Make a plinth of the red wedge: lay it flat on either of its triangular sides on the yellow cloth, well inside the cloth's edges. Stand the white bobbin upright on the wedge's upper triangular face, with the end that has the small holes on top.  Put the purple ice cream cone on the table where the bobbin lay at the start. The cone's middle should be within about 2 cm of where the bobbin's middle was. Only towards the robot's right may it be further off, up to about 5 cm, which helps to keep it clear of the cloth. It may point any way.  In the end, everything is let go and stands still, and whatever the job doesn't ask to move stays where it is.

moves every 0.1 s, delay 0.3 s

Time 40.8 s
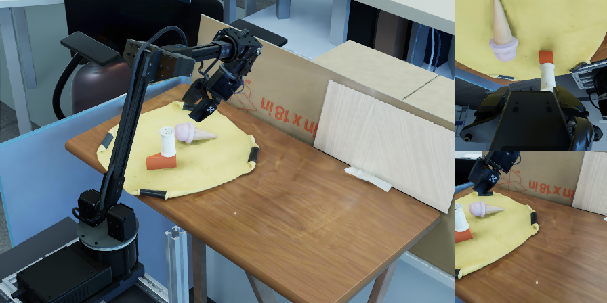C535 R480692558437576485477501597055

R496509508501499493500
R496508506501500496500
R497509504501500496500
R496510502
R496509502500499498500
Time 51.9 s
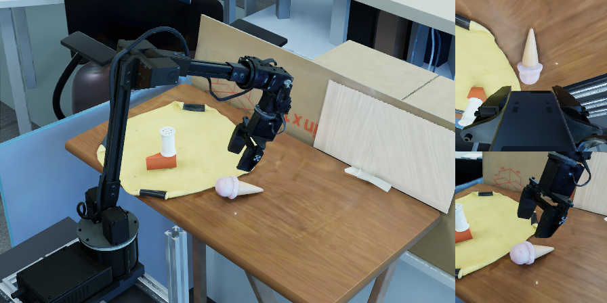C535 R503696523459591490474499596052

done
